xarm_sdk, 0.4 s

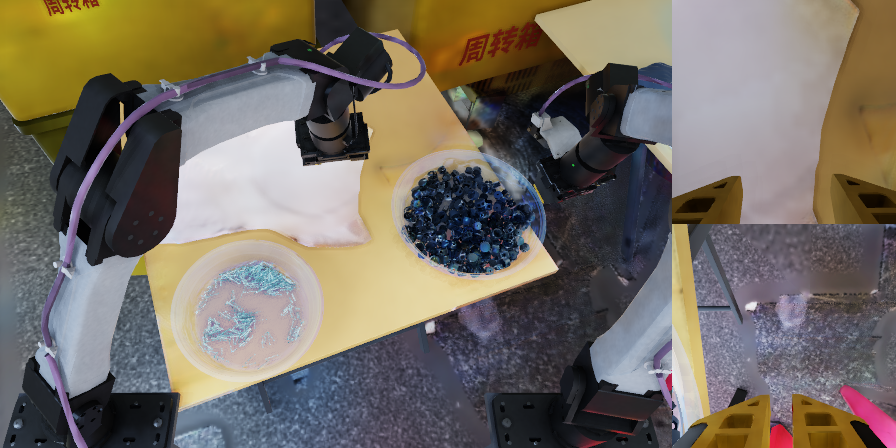R 357 -355 26, 21 7 -98, 35 -94 0, 7. L 388 -5 82, 34 -9 -94, 5 -99 11, 41. Camera -125 4 716, 52 -1 -86, 0 -100 1
right.set_servo_cartesian([357.0, -354.7, 25.5, 179.8, -12.8, 20.4])
right.set_gripper_position(63)
left.set_servo_cartesian([388.0, -5.2, 81.5, 173.1, -19.2, 5.2])
left.set_gripper_position(377)

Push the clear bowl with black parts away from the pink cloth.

right.set_servo_cartesian([351.8, -336.0, 35.2, 180.5, -14.0, 20.0])
right.set_gripper_position(51)
left.set_servo_cartesian([418.9, -35.0, 57.9, 177.6, -21.2, 5.7])
left.set_gripper_position(379)
